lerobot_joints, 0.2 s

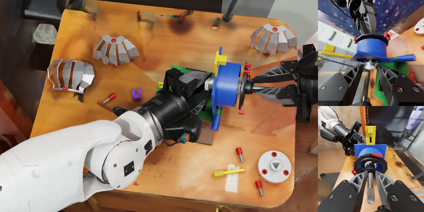R joints -28 -33 -8 -70 56 -17 47, 445 -178 171, 19 83 -53, 97 -23 0, 21. L joints 48 -57 -2 -88 12 11 10, 461 -76 161, 62 -70 -35, -52 -3 -85, 33. Camera 95 19 924, 39 -1 -92, -2 -100 0
{"right_j1.pos": -27.8, "right_j2.pos": -32.8, "right_j3.pos": -7.5, "right_j4.pos": -70.3, "right_j5.pos": 55.7, "right_j6.pos": -17.2, "right_j7.pos": 47.4, "right_grip.pos": 25, "left_j1.pos": 47.8, "left_j2.pos": -56.5, "left_j3.pos": -1.9, "left_j4.pos": -88.1, "left_j5.pos": 11.9, "left_j6.pos": 10.7, "left_j7.pos": 10.1, "left_grip.pos": 40}

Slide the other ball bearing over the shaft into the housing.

{"right_j1.pos": -27.8, "right_j2.pos": -32.8, "right_j3.pos": -7.5, "right_j4.pos": -70.3, "right_j5.pos": 55.7, "right_j6.pos": -17.2, "right_j7.pos": 47.4, "right_grip.pos": 25, "left_j1.pos": 47.8, "left_j2.pos": -56.9, "left_j3.pos": -1.9, "left_j4.pos": -88.1, "left_j5.pos": 12.0, "left_j6.pos": 11.1, "left_j7.pos": 10.0, "left_grip.pos": 27}
